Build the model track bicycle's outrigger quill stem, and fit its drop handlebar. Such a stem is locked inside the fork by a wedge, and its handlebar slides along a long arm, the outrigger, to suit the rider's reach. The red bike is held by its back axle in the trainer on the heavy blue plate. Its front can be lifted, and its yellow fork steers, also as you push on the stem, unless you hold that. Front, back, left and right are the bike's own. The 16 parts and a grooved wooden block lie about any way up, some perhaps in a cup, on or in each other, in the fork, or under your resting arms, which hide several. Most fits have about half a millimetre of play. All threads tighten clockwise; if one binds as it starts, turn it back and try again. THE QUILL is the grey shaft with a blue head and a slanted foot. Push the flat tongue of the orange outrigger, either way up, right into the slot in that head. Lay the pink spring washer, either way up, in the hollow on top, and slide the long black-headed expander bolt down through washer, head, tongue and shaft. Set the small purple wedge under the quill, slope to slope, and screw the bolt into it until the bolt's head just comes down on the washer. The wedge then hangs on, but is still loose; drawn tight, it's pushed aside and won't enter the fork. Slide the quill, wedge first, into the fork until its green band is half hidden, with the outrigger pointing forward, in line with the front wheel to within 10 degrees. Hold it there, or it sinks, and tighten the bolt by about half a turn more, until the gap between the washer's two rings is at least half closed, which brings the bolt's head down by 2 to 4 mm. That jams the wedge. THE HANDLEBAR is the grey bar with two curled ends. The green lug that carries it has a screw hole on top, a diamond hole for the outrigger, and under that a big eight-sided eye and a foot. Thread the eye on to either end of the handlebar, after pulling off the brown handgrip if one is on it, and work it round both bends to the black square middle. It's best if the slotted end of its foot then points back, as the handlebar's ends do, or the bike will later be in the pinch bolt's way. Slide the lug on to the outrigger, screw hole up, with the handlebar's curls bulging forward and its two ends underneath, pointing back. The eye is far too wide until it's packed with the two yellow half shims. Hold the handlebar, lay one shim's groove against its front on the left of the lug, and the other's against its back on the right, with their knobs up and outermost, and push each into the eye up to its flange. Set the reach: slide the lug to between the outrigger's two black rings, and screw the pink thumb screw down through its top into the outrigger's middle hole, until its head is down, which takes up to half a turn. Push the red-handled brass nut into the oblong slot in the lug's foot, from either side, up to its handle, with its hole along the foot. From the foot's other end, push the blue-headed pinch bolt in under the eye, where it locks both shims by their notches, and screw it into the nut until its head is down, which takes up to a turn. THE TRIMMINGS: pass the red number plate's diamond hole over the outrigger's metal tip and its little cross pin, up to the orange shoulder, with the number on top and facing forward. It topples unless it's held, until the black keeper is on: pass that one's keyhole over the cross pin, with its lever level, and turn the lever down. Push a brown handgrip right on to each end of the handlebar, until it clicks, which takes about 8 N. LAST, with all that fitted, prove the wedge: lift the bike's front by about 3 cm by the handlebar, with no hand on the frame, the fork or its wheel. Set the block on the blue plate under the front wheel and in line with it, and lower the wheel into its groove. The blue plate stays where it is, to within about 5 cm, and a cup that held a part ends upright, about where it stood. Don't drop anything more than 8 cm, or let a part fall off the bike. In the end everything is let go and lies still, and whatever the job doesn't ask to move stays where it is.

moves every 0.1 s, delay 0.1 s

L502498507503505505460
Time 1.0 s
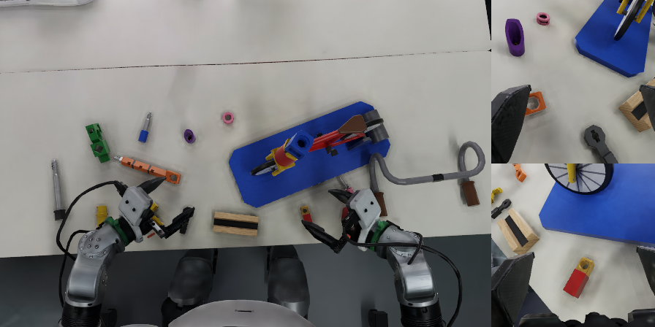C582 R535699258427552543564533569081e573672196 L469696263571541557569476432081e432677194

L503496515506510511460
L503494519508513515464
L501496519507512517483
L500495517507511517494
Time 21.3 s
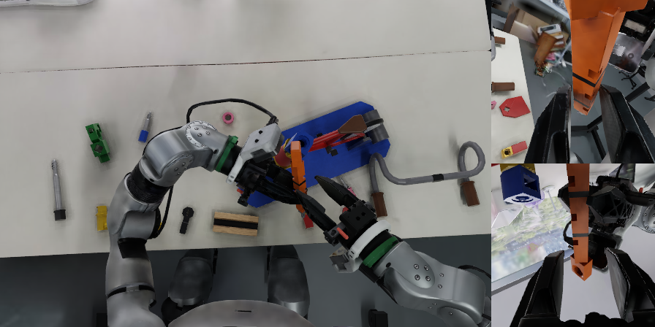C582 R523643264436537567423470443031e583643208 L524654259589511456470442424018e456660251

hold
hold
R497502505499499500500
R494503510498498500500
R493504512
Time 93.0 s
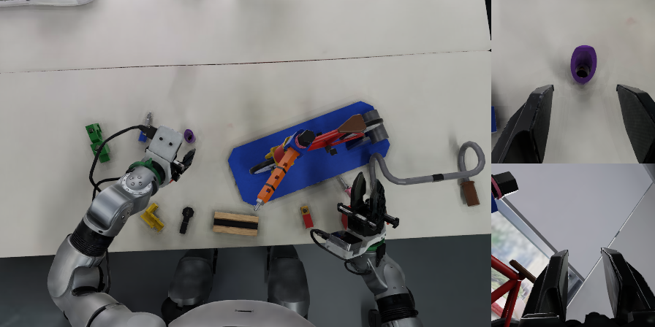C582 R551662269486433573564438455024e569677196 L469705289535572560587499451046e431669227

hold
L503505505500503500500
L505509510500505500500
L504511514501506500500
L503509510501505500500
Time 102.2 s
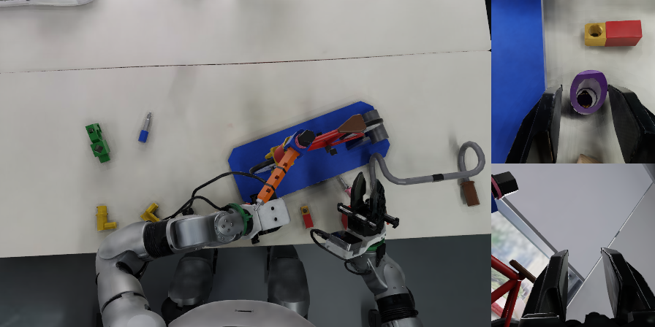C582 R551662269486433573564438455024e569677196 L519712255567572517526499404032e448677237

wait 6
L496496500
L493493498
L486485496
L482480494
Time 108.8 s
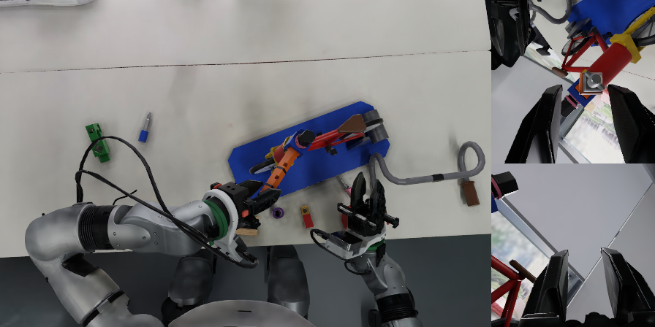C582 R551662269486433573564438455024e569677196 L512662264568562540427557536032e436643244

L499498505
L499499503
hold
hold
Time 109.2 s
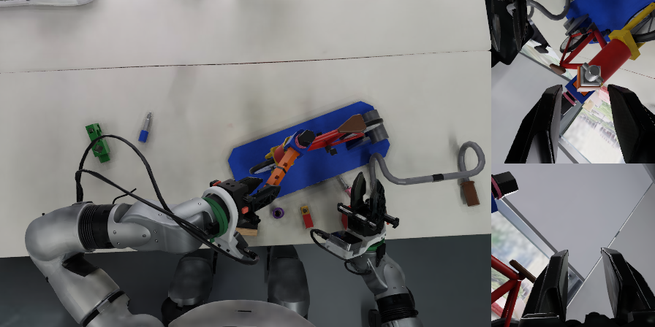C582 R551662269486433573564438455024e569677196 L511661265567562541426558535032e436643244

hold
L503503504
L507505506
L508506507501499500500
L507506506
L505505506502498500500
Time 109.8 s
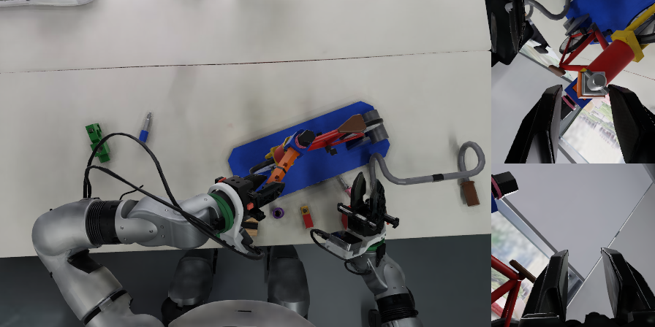C582 R551662269486433573564438455024e569677196 L514663267567562541426558534032e438644246

L503503504
L503503504
L505504504
L506505504
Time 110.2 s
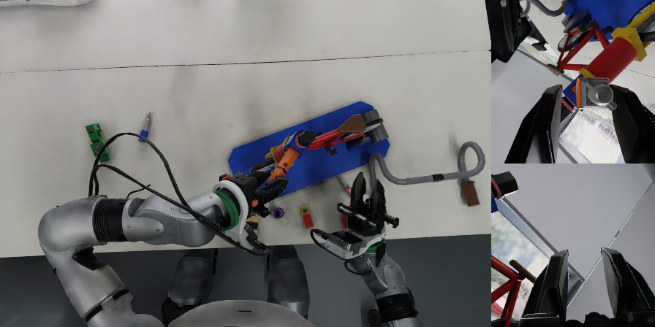C582 R551662269486433573564438455024e569677196 L515664269567561543426557534032e439645247

L504503502
L502501501
hold
hold
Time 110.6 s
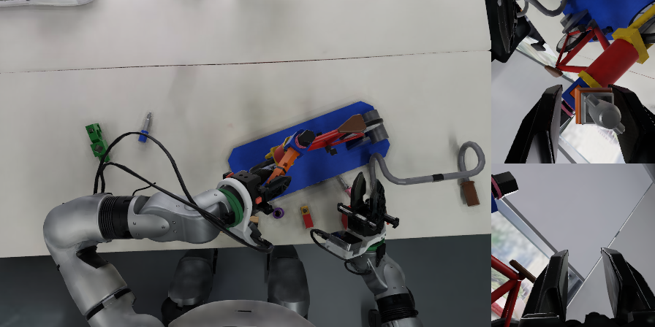C582 R551662269486433573564438455024e569677196 L516665269566561543425557534032e440646248

hold
L501500499500501499468
L501500499500501499468
L500500499500500500483
L500500500500500500488
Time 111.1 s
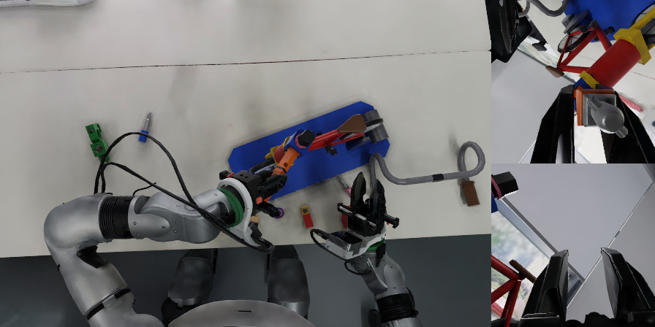C582 R551662269486433573564438455024e569677196 L516665269567561543426558534013e441646248

L500500500500500500488
L499500500500500500488
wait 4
L500497500
L501494500
L502493500
L503491500
L504489501
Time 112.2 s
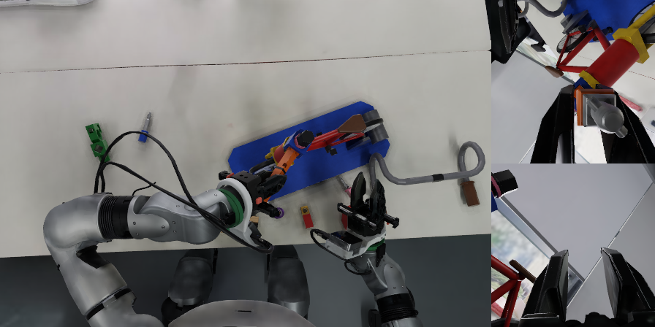C582 R551662269486433573564438455024e569677196 L516665269566562543425557534013e441645248

L504488501
L504488501
L504488501
L504489501
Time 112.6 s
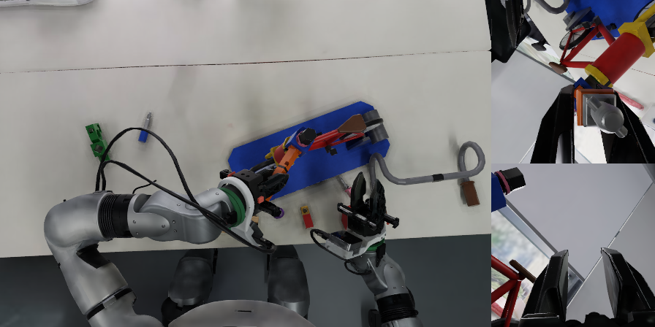C582 R551662269486433573564438455024e569677196 L517662269566562543425557534013e442644248

L504489501
L504488501
L504488501
L504488501
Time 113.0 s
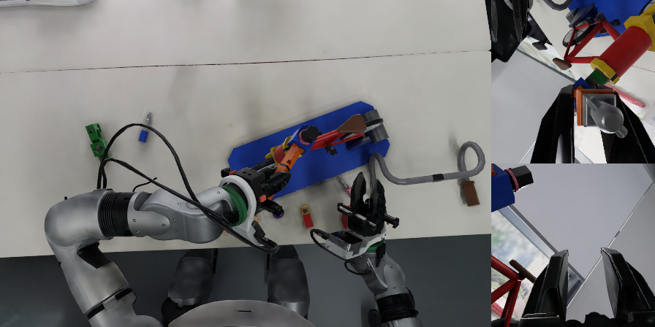C582 R551662269486433573564438455024e569677196 L517660270566562543425557534013e442642249

L504488501
L504489501
L504489501
L504488501
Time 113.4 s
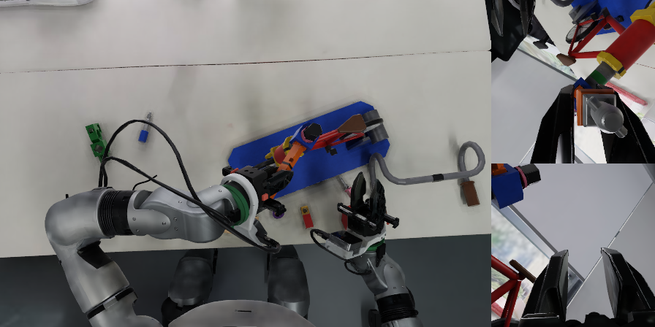C582 R551662269486433573564438455024e569677196 L518657270566562543425557534013e443640249

L504488501
L504489500
L504488500
L504488500
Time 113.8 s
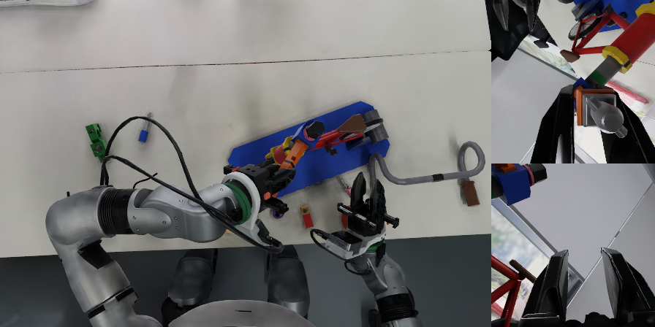C582 R551662269486433573564438455024e569677196 L519655270566562543425557534013e444639250

L504488501
L504488501
L504489501
L504489501
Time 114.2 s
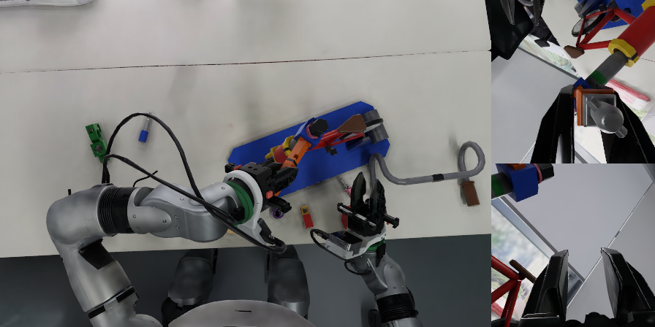C582 R551662269486433573564438455024e569677196 L519652271566562543425557534013e445637250

L504488500
L504488500
L504488500
L504488501
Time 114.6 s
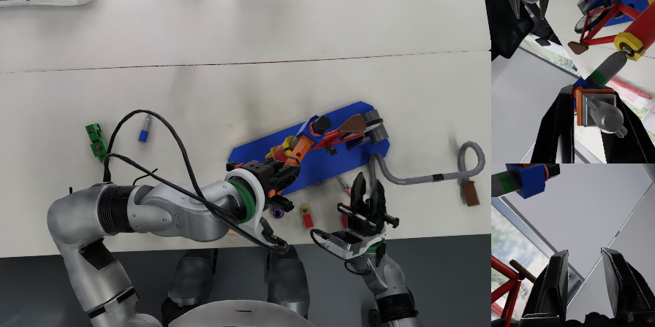C582 R551662269486433573564438455024e569677196 L520649271566562543425557534013e446636250

L504488501
L503491500
L503494500
L502495499
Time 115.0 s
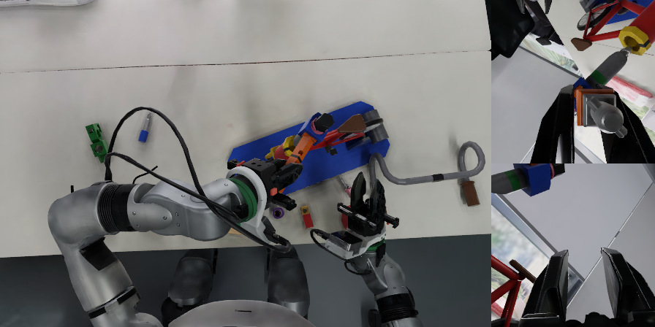C582 R551662269486433573564438455024e569677196 L520647271566562543425557534013e447634251

L502495499
L502495500
L502495500
L502496500
L502498500
hold
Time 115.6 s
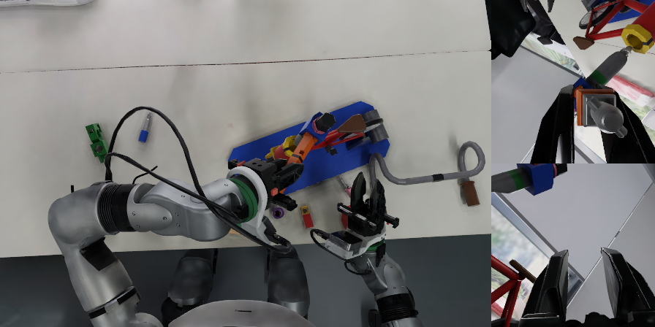C582 R551662269486433573564438455024e569677195 L521647271566561543425557534013e447634251

hold
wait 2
R502490489 L504496494501505494490
R504481478 L507493489504510489490
R504481482 L506490488507512485490
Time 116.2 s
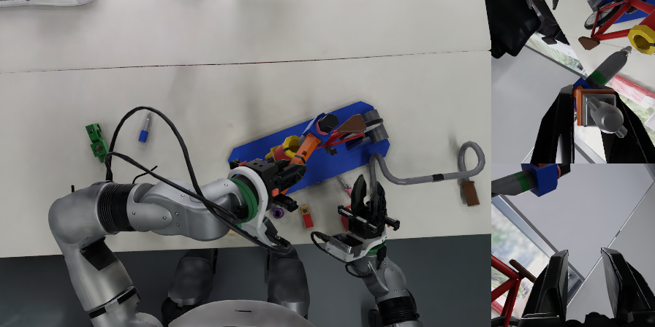C582 R551661267485434574564437456024e569676194 L522646270571558541429561536013e447635251

R502487493 L504487492510511484490
R501495499 L494488508511505486490
R500498500 L485490523513500489490
L485494524510498493490
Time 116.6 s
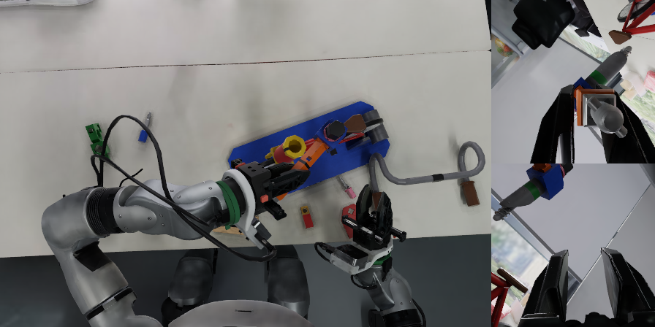C582 R552657263486433573564438455024e571673190 L522642270584540538445568549013e442640248

L483499525507496498490
L480503526505494500490
L474506531505492501490
L471506529505492502490
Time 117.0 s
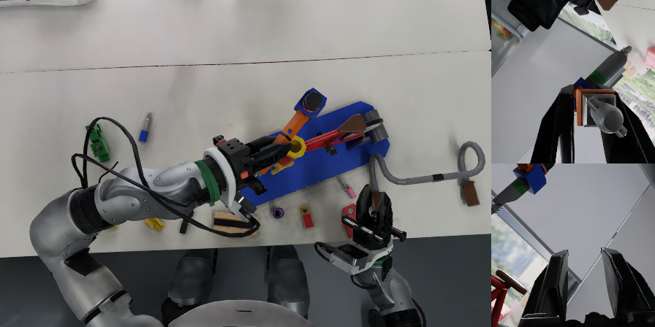C582 R552657263486433572564438455024e571673190 L514642281582533548444566551013e437641245

L468505526504492502490
L467505524504492502490
L465504515505495501490
L462502507507497500490
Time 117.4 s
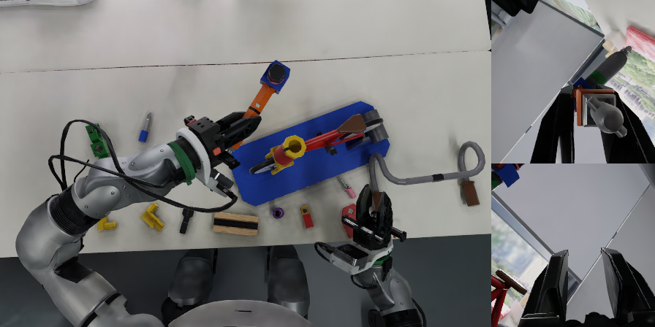C582 R552657263486433573564438455024e571673190 L504644289577532556439563548013e433642241

L463500502507498500490
L480500484508506500490
L494501467509514499490
L501502469507513500490
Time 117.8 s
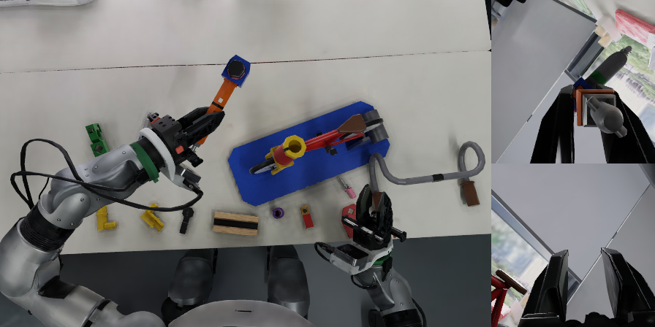C582 R552657263486433573564438455024e571673190 L492645289576527559439559553013e426641232

L509504468504515500490
L514508466502516500490
L511512469501514501490e496506492
L512516469499515501490e497508495
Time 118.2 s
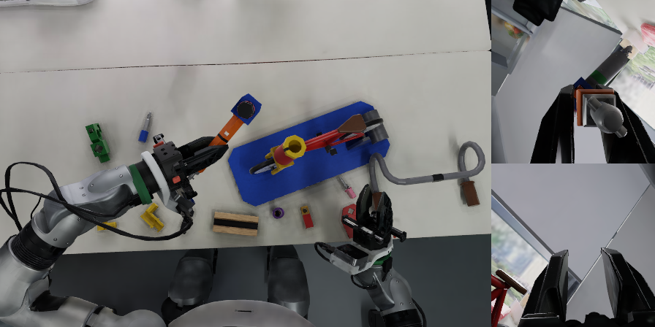C582 R552657263486433573564438455024e571673190 L494647277586524545450556566013e424641227

L512517468498516501490
L511517472498514501490
L510522472495514501490
L510527472493514502490
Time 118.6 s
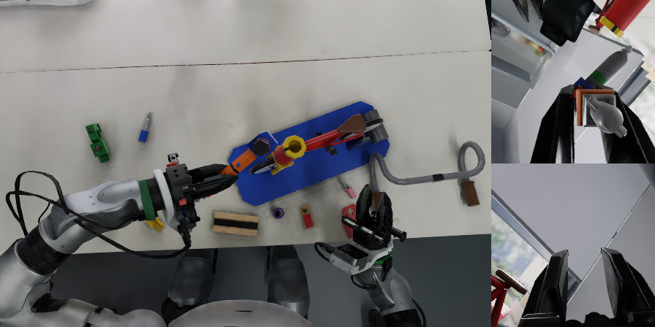C582 R552657263486433573564438455024e571673190 L498652267592525529462557573013e423643226

L508526476493512502490
L507531477491512504490
L506535477489513505490
L504532479490512504490
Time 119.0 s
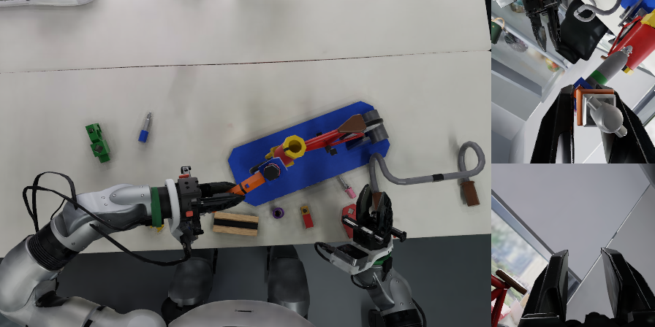C582 R552657263486433573564438455024e571673190 L501660260595529513471561574013e424646227

L502531482490510505490
L502529483491509505490
L502529482490509505490
L502523485492507504490
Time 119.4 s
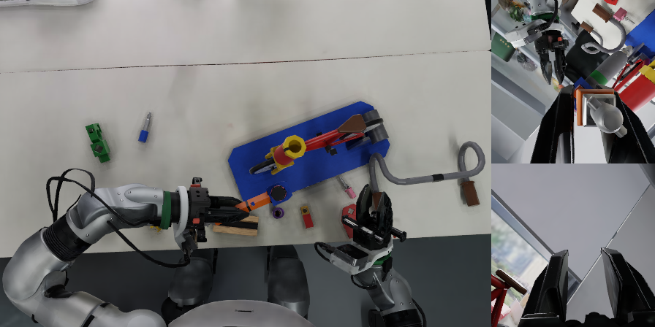C582 R552657263486433573564438455024e571673190 L503670254594534498477567571013e425650230

L501520488493505504490
L500517489495504503490
L500515491496503502490
L500512492496503501490
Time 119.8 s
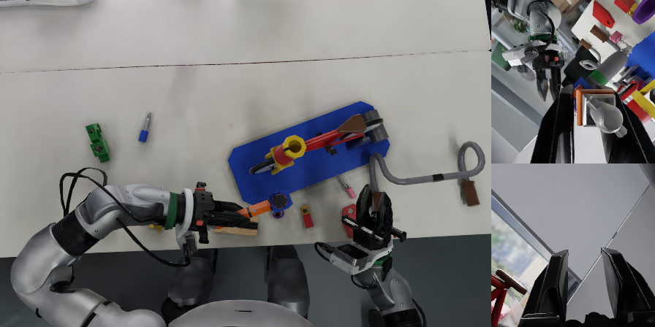C582 R552657263486433573564438455024e571673190 L503676252592538492478569568013e426653231

L501512492496503501490
L500512491496503502490
L500512491496503502490
L500510491496502501490
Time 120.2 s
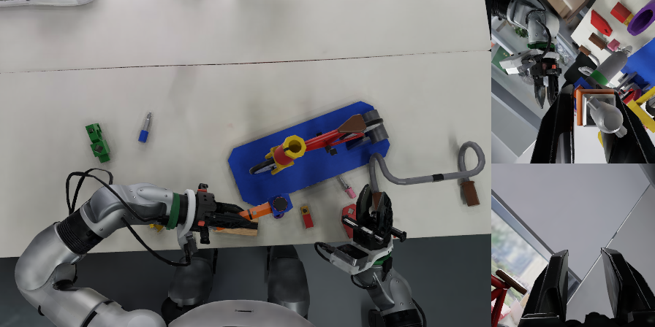C582 R552657263486433573564438455024e571673190 L503679251592539490478570568013e427654232

L500506492496502500490
L500504493497501500490
L501503494497501500490
L501502494
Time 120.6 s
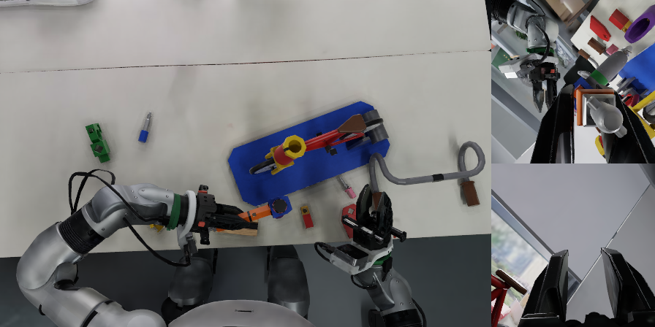C582 R552657263486433573564438455024e571673190 L503680251591539488478571567013e427655232

L501502494
L501501495
L500501496
L500501497
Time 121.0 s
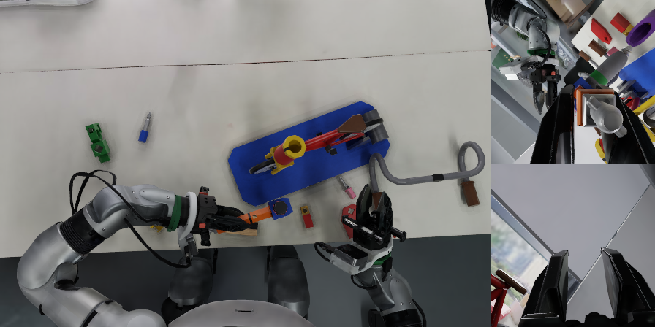C582 R552657263486433573564438455024e571673190 L503681250591539487478572566013e427655232

hold
hold
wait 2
L502501500502499499490
L505502499503498499490
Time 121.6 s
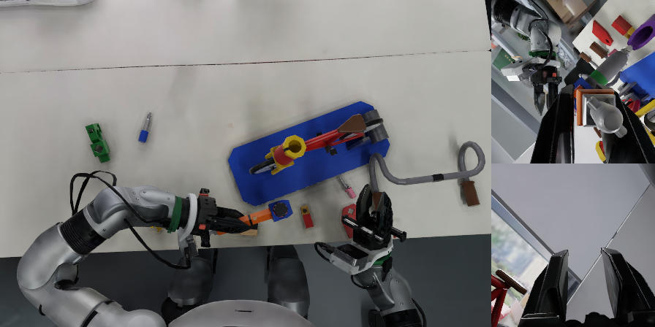C582 R552657263486433573564438455024e571673190 L503681249591539487479573565013e427655231

L505501500504498499490
L504499501503499499490
L502499501
L501499501
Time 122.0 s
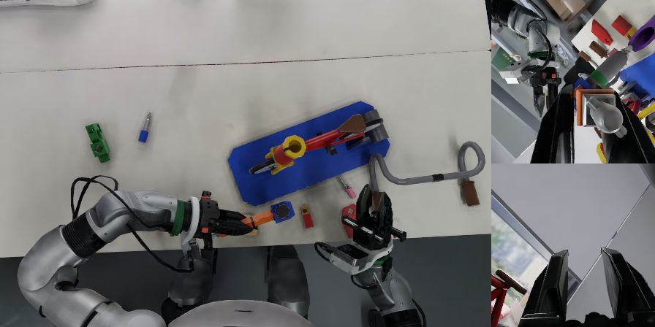C582 R552657263486433573564438455024e571673190 L504682248592539489478572566013e427656231

hold
L501499501
L501499502
hold
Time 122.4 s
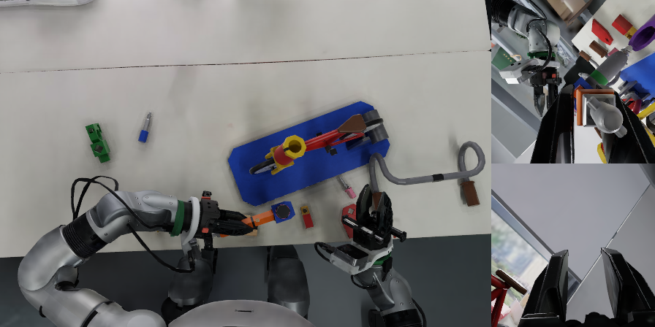C582 R552657263486433573564438455024e571673190 L504682248592538489478571567013e427656231

hold
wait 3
L500501500501499500490
hold
hold
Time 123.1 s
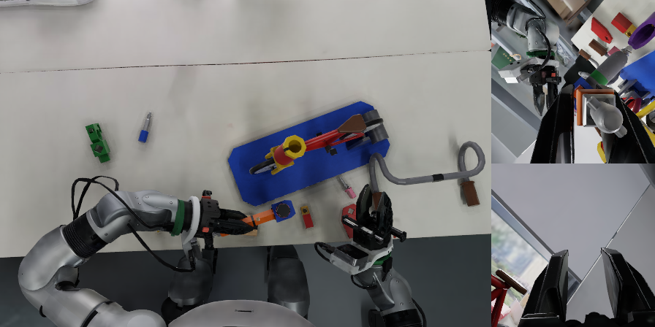C582 R552657263486433573564438455024e571673190 L504682249592538490478571567013e427656231

hold
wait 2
L499501499
L499501499500498499490
L499502499
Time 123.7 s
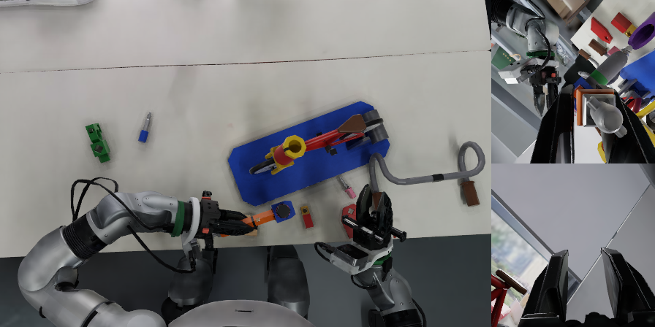C582 R552657263486433573564438455024e571673190 L504682249592538490478570567013e427656230

L500502500
L500503501
L500503500
L501504499
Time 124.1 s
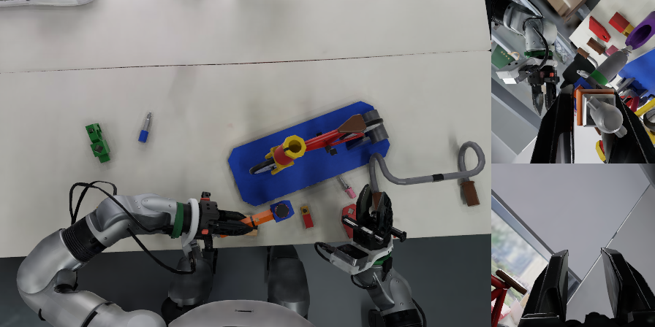C582 R552657263486433573564438455024e571673190 L504682249592538492477570568013e426657229

L501504499
L501504499
L500505499
L500505499
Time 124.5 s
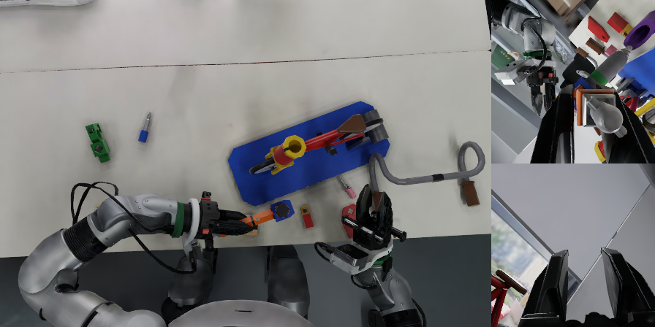C582 R552657263486433573564438455024e571673190 L504683249592538492477570568013e427657229

L500505499
L500505499
L500505498
L501505498
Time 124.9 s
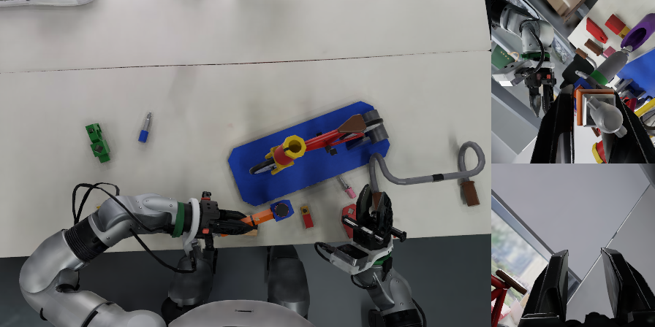C582 R552657263486433573564438455024e571673190 L504685249592538493477570568013e427658229

L501504498
L501504499
L500505499
L500505498
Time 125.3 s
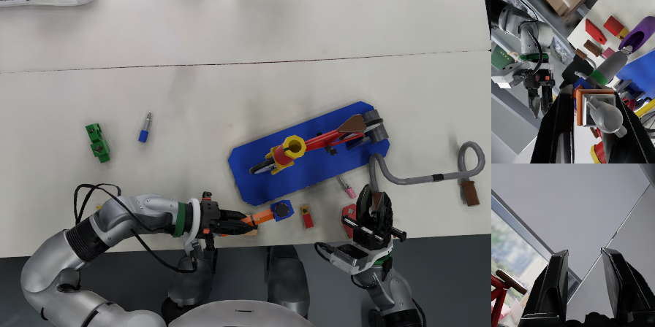C582 R552657263486433573564438455024e571673190 L504685249592538492477570568013e427659229

L500506498
L501507498
L501509499
L500508498
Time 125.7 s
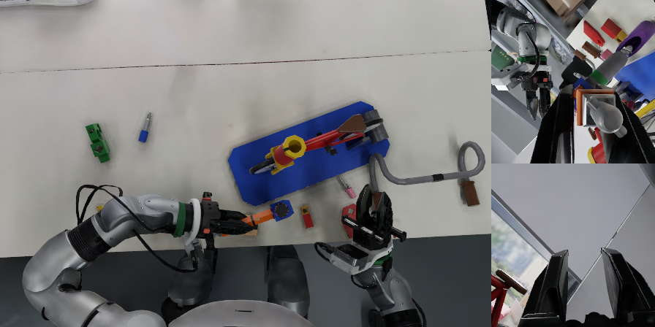C582 R552657263486433573564438455024e571673190 L504687249592538492477570568013e427660229

L500508499
L500509498
L501509498
L500509498
